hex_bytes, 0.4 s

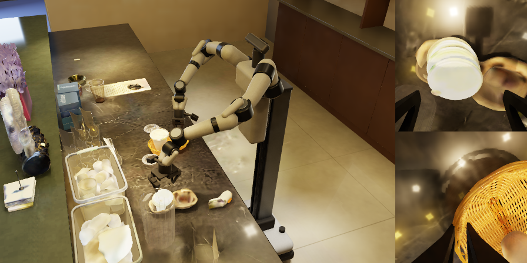R -107 1209 1764, -2 97 -26, -9 -26 -96, 12. L -145 1131 1235, -6 100 2, 75 4 66, 88. Camera 1261, 0 56 83, 100 0 0

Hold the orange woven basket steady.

800800800800800800F9E7B57BC8458147A180C00B
